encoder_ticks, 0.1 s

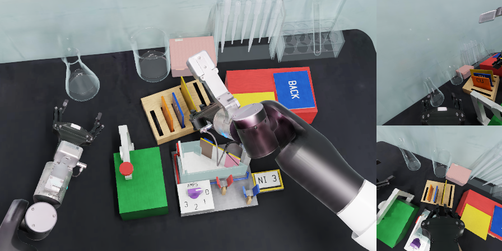R joints 55 23 -59 -81 78 52 -30, 574 -11 123, 55 34 -76, 51 -86 -2, 16. L joints -11 35 25 -81 -15 -8 2, 579 251 128, 96 -26 -8, -27 -89 -36, 69. Camera 96 35 1084, 42 -2 -91, -4 -100 0
2676,2310,1374,1130,2930,2644,1706,16,1921,2450,2338,1121,1875,1961,2074,69

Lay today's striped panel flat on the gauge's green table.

2713,2449,1301,1027,2844,2656,1942,17,1921,2450,2338,1121,1875,1961,2074,69
